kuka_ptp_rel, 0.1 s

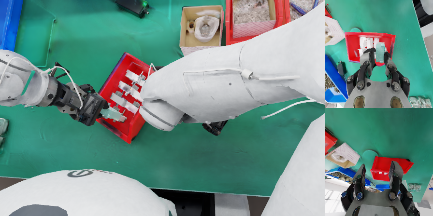R joints 37 -71 -48 -123 -157 -30 -36, 316 -83 161, 20 5 -98, -84 52 -14, 70. L joints -49 -53 68 -122 44 -25 4, 292 136 203, -7 -44 -90, -87 46 -16, 22. Camera 151 -200 850, 21 24 -95, 5 -97 -23

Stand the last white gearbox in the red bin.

R: PTP_REL {A1 -0.23, A2 -0.03, A3 -0.31, A4 -0.27, A5 -0.35, A6 -0.75, A7 0.56}
R: GRIP(70.6)
L: PTP_REL {A1 0.27, A2 -0.13, A3 -0.18, A4 -0.28, A5 0.00, A6 0.50, A7 -0.23}
L: GRIP(0.0)
